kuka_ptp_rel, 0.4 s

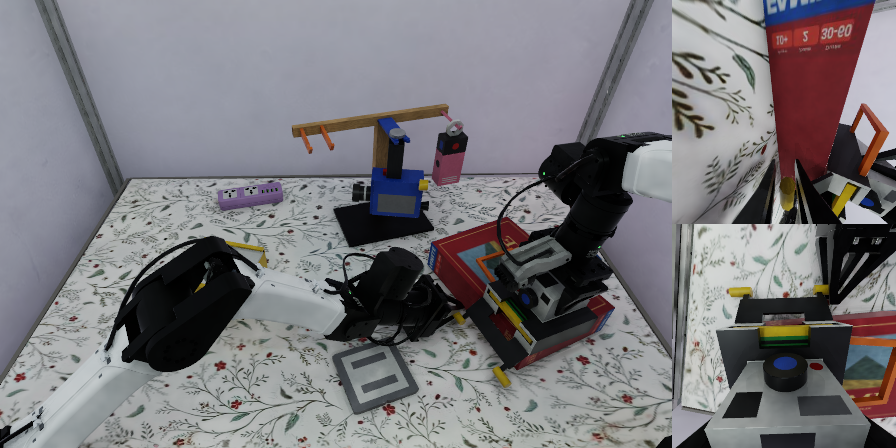R joints 12 94 76 -72 -8 -100, 276 -314 125, -3 14 -99, 93 37 3, 70. L joints -60 146 103 18 9 -86, 316 -197 31, 32 -84 -44, 15 -41 90, 20. Camera -166 0 647, 76 2 -65, 1 -100 -1

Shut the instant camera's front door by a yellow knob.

R: PTP_REL {A1 0.03, A2 0.07, A3 0.07, A4 0.00, A5 0.00, A6 0.03}
R: GRIP(56.1)
L: PTP_REL {A1 0.03, A2 -2.81, A3 -4.97, A4 4.92, A5 -0.19, A6 -0.56}
L: GRIP(20.0)
